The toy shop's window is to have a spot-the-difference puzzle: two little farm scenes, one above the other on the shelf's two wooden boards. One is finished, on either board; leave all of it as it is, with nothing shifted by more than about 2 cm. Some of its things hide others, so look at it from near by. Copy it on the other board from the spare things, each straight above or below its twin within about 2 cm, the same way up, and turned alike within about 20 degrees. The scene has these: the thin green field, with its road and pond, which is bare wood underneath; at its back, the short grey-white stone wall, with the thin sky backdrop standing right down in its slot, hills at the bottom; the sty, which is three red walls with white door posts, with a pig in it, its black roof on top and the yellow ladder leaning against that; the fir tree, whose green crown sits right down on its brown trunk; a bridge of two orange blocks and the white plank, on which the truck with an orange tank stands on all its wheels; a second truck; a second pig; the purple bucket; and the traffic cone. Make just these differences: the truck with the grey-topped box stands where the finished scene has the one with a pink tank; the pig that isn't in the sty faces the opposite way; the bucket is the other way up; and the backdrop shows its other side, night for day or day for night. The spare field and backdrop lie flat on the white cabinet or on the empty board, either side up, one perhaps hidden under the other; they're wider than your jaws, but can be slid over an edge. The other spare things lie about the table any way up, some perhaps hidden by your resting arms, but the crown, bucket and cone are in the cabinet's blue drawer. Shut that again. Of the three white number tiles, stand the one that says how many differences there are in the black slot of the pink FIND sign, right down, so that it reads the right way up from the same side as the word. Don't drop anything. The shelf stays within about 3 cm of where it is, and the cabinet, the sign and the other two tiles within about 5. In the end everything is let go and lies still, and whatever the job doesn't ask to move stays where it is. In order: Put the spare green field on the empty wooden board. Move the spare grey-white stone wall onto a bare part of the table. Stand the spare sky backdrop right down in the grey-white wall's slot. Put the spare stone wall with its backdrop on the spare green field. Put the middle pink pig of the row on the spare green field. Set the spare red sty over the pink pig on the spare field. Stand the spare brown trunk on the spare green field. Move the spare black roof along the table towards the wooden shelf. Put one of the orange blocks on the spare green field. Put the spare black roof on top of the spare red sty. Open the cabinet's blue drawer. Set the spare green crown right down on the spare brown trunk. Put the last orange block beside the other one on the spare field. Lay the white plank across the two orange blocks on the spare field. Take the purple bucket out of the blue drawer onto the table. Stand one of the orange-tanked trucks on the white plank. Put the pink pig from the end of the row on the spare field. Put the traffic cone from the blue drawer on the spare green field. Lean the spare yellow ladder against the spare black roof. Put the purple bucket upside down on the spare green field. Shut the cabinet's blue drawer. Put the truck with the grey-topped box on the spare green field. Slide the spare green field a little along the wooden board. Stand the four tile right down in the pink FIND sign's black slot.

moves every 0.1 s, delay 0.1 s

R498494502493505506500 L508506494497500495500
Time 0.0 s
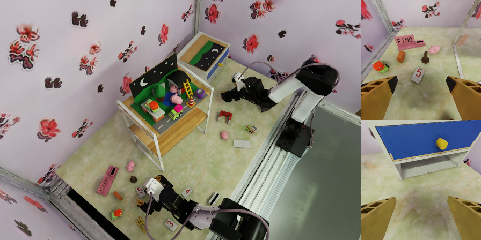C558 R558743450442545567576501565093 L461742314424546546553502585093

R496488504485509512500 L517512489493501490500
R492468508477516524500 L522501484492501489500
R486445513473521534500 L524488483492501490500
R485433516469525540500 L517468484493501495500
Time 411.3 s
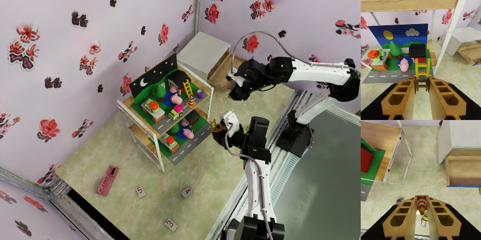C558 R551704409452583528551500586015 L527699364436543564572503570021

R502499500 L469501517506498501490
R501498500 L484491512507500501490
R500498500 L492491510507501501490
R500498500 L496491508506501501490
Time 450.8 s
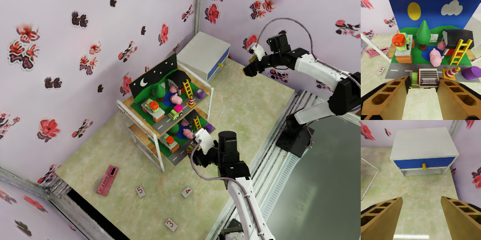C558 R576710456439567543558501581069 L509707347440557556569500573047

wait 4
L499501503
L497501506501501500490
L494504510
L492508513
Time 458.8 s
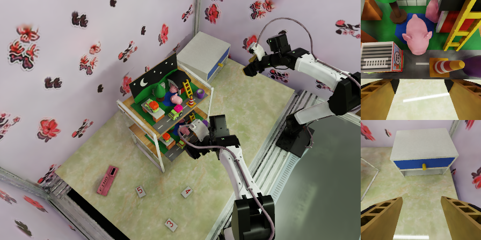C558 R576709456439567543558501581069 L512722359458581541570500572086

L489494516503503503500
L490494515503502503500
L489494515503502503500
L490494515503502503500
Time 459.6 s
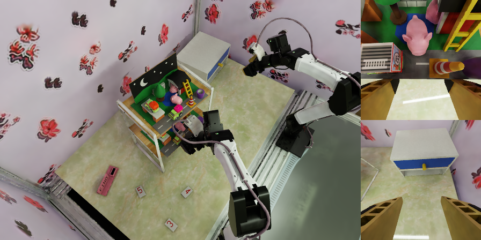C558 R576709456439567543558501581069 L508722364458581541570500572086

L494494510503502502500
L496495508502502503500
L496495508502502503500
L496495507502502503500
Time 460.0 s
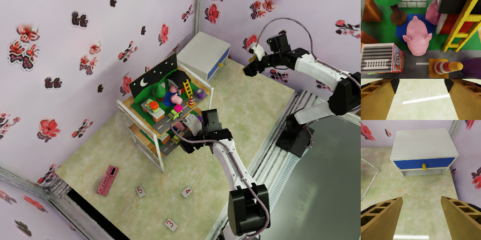C558 R576709456439567543558501581069 L507721365458581541570500572086

L497495507502502503500
L497495507502502503500
L498496506502502502500
L498496504
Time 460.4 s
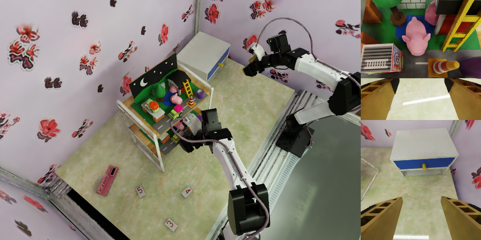C558 R576709456439567543558501581069 L506721366458580542571500571086

L498497503
L499498501
hold
hold
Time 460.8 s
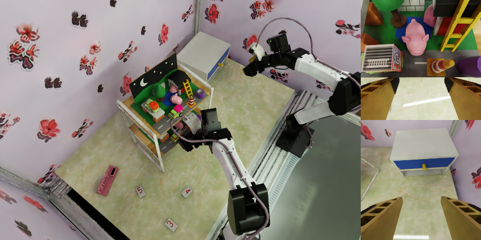C558 R576709456439567543558501581069 L506721367457579543571500570086

hold
L505503487497499500500
L511508474493498500500
L516506467492498500500
L519505460492498500500
L524508454486505502500
L525515449479511504500
L522534441463523507500
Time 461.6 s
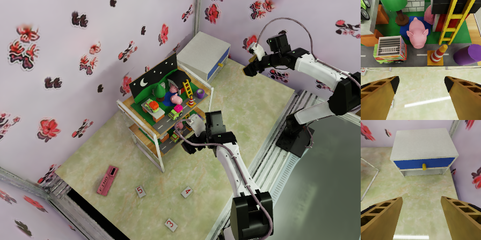C558 R576709456439567543558501581069 L509718362456578544573503568086

L519551433450533509500
L514557426443541508488
L511558421439545506488
L507554419438549502484
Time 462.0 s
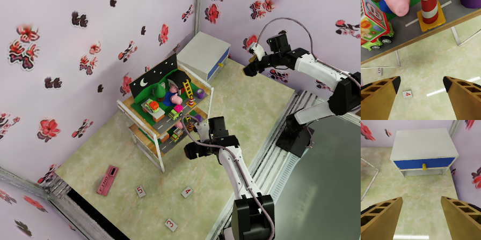C558 R576709456439567543558501581069 L512726352458586529587529539078

L505550418437551499490
L501542418439552493486
L500536418440553489491
L502530419443551483495
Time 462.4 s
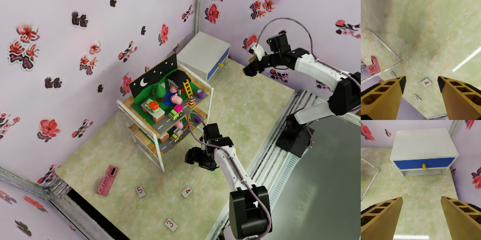C558 R576709456439567543558501581069 L510737338461592505590539479059

L505527420445548478500
L510521430455534479500
L513515438465522481500
L512510458478512487500
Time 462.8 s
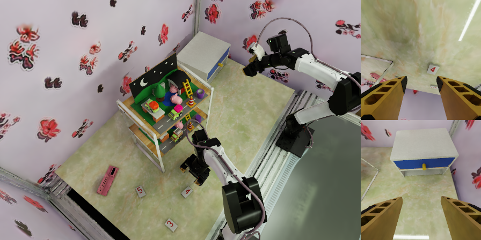C558 R576709456439567543558501581069 L506743327467593485574516435057

L509509474486506492500
L511509476488503493500
L512508476489501494500
L512506475489500494500
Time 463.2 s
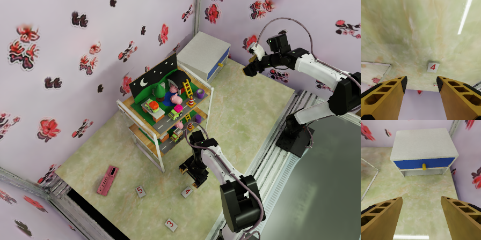C558 R576709456439567543558501581069 L504744326468593483569511428057

L513506474489499494500
L513506474489499494500
L513506473489498494500
L513506474489498494500
L512505474489499494500
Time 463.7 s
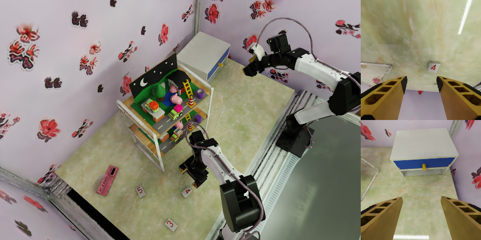C558 R576709456439567543558501581069 L505744326468593483568510428057

L510503478491499495500
L508501483493499497500
L505500488495499498500
L503499493497499499500
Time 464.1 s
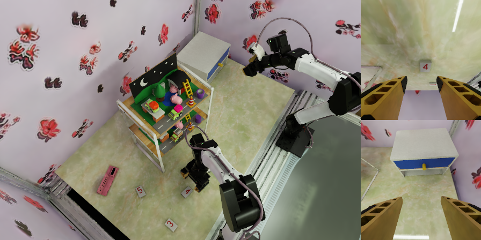C558 R576709456439567543558501581069 L507746321472593476569502427057

L501499497
hold
hold
hold
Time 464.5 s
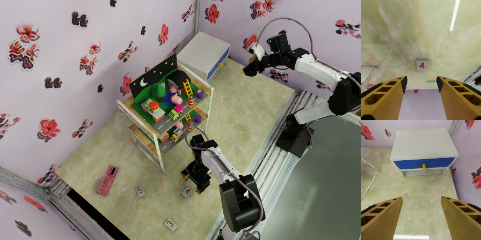C558 R576709456439567543558501581069 L507745319473593474569500428057

hold
L498504503502500501500
L496509505503501501500
L493519503503501501500
L489526504504501501500
L488528502504501501500
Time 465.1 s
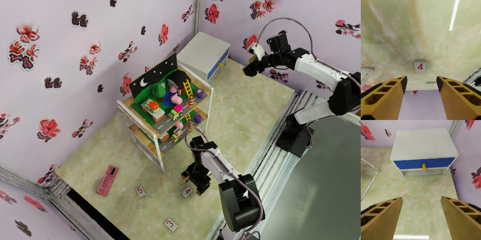C558 R576709456439567543558501581069 L507748318473592473570499429057

L488527503504502501500
L491519504504502501500
L492514505503502501500
L494508507503503501500
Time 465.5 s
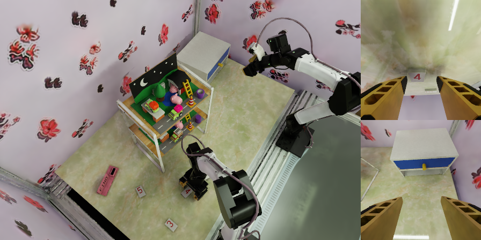C558 R576709456439567543558501581069 L506755315475592471571497430057

L495505508503503501500
L495503507503503501500
L495503507503503501500
L496503506503503501500
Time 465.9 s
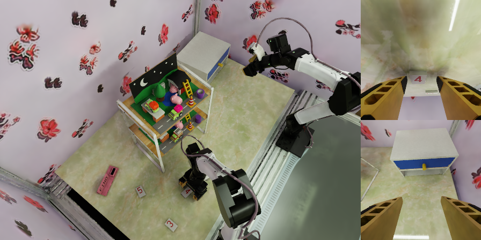C558 R576709457439567543558501581069 L505756315475592471571498430057

L496503506503502501500
L496502505502502501500
L497500505
L498500503
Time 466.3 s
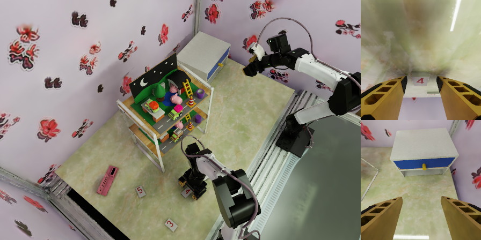C558 R576709457439567543558501581069 L505757316474593474570499429057

hold
hold
hold
hold
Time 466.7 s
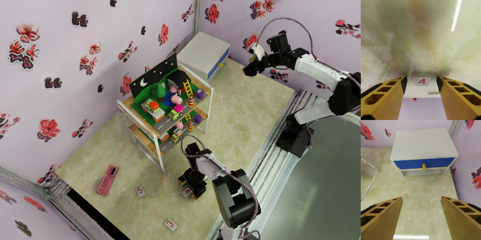C558 R576709457439567543558501581069 L505757316473593474569500428057

L499499500500500500462
L499499500500500500462
L499499500500500500481
L500499500500500500493
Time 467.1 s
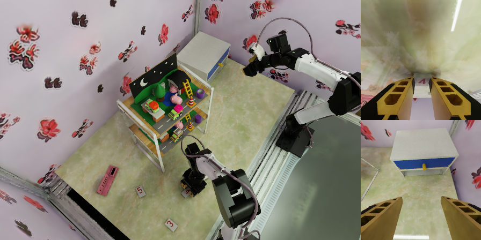C558 R576709456439567543558501581069 L505757316474593474569500428027

L500499500500500500493
L500499500500500500493
L503491494499498499490
L507483488499496498490
L500477497509486503490
L493471509520476508490
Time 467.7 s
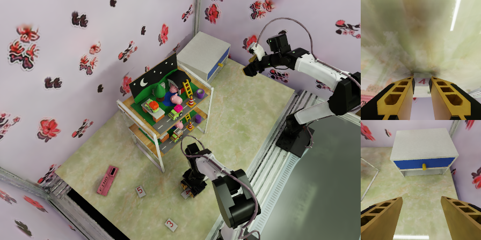C558 R576709456439567543558501581069 L505756315474593473570499429027

L488470514531463512490
L487472514538454513490
L485476511542447512490
L484479509543444510490
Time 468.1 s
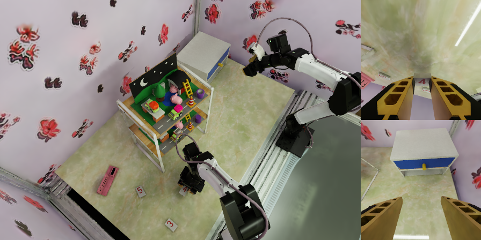C558 R576709456439567543558501581069 L501748317469594488587523457027

L478481510545442508490
L473482511547442507490
L465481512550443506490
L459479514552444507490
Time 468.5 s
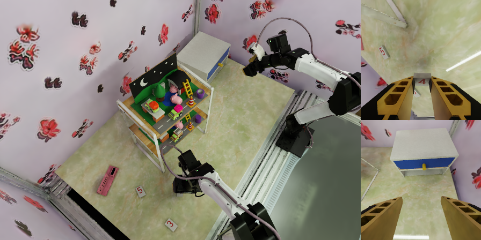C558 R576709456439567543558501581069 L495744315462593503591536519027

L454475514555447509490
L452472513556450511490
L449471512552457512490
L445469513548463514490
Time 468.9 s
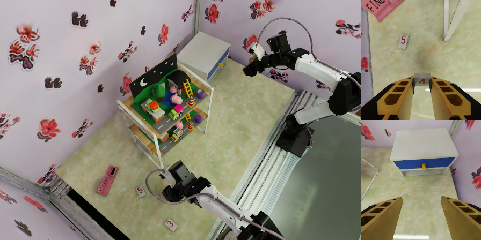C558 R576709456439567543558501581069 L483742313450585516562522575027

L434455526539475519490
L425443536531484524490
L422443545523491525490
L419440549521494527490
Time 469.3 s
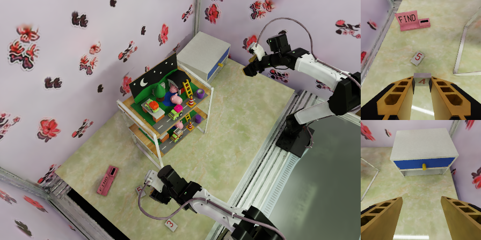C558 R576709456439567543558501581069 L466738316436574523539506592027

L422445545519494528490
L425452540517495527490
L425459537516495528490
L422462536516495530490
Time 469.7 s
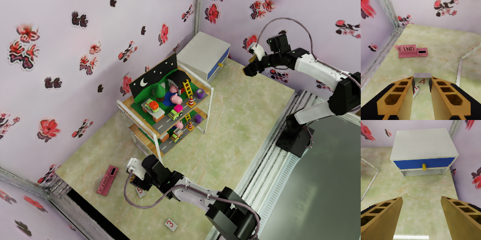C558 R576709456439567543558501581069 L446733327425560527535502594027

L429476531514494528490
L436488526513494526490
L457497516509495519490
L472500510506496514490
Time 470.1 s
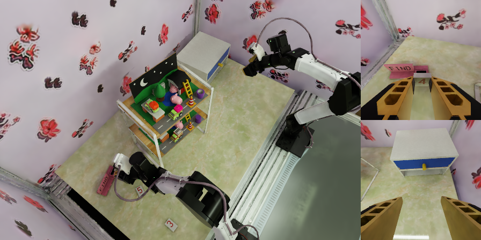C558 R576709456439567543558501581069 L428740335416548526531502595027

L483490506506498512490
L486482505507499511490
L487476505508499511490
L488476505507499510490
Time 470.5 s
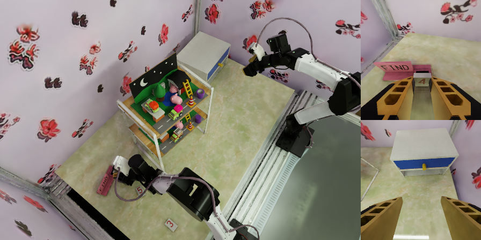C558 R576709456439567543558501581069 L425746335415547524529503596027

L490478506507499509490
L491479506506499509490
L491480506506499509490
L491480506506499509490
